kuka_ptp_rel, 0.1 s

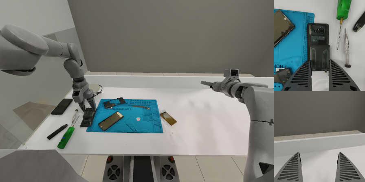R joints -79 -12 25 -118 5 -63 12, 402 -486 176, 89 -19 -43, -21 -98 0, 119. L joints -11 28 140 -37 41 -69 -6, 308 358 22, -1 1 -100, -7 100 1, 59. Base. Camera -235 26 581, 81 0 -59, 0 -100 0

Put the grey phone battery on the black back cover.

L: PTP_REL {A1 0.00, A2 0.02, A3 0.00, A4 -0.04, A5 0.00, A6 0.09, A7 -0.02}
L: GRIP(54.4)
